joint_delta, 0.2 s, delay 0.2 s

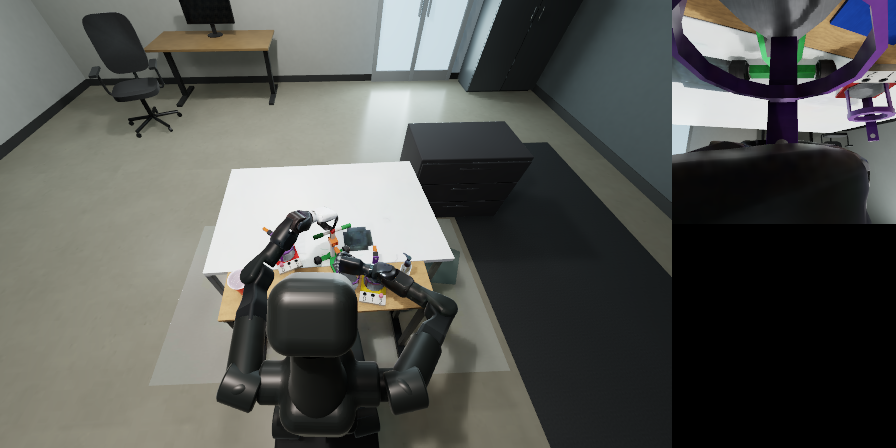R joints -57 -42 63 4 -105 -5 -27, 517 -40 158, 74 34 -58, -42 91 0, 20, tips -54 94 165, -58 134 178, -50 91 113, -69 94 108, -86 95 101. L joints -81 21 -40 41 21 -8 -40, 607 -10 241, -4 -17 -98, 69 -72 9, 0, tips -4 125 148, -3 152 157, 16 107 102, 27 112 103, 43 113 105. Camera -95 -35 1141, 63 1 -78, 2 -100 0

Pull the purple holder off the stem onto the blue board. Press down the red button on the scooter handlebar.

R509492495482500506518480t500500500i500500500 Li500500500
